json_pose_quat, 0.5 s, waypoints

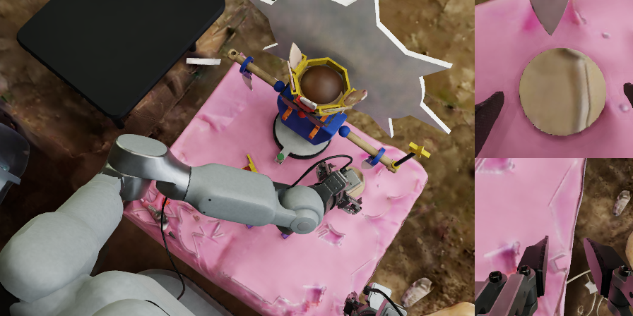R 325 -231 91, 33 9 -94, 26 -97 0, 35. L 548 -50 16, 59 -16 -79, -26 -97 1, 100. Camera 158 -1 1275, 20 16 -97, 64 -77 0
{"right": {"position": [0.325, -0.231, 0.091], "rotation": [0.023, -0.977, -0.128, -0.172], "gripper": 0.035}, "left": {"position": [0.548, -0.050, 0.016], "rotation": [0.046, 0.939, -0.121, 0.319], "gripper": 0.100}}

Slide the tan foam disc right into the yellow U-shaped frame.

{"right": {"position": [0.325, -0.230, 0.091], "gripper": 0.036}, "left": {"position": [0.554, -0.050, 0.006], "rotation": [0.040, 0.940, -0.117, 0.318]}}
